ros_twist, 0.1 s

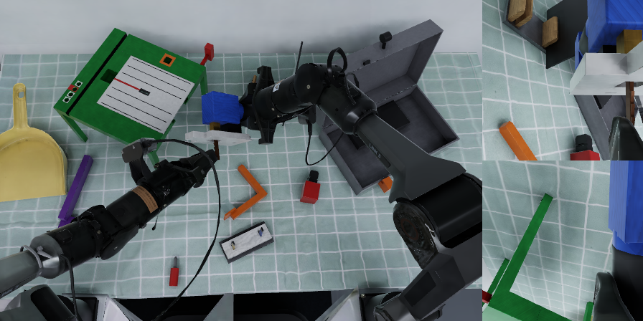R 377 -33 160, 24 49 -84, -96 -2 -28, 38. L 265 44 196, 67 -65 -36, -17 -60 78, 23. Camera 0 2 847, 37 -3 -93, -1 -100 3

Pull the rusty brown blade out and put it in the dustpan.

right_twist: {linear: {x: 0.000, y: 0.000, z: 0.000}, angular: {x: 0.00, y: 0.00, z: 0.00}}
right_gripper: {position: 0.000}
left_twist: {linear: {x: 0.035, y: -0.023, z: -0.020}, angular: {x: 0.00, y: 0.00, z: 0.00}}
left_gripper: {position: 0.022}
